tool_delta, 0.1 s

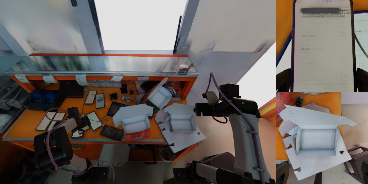R 375 535 345, 0 87 50, 100 1 -1, 90. L -436 794 383, -24 90 37, 83 -1 56, 79. Camera 846, 0 74 67, 100 0 0

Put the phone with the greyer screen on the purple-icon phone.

L496477511503509499487
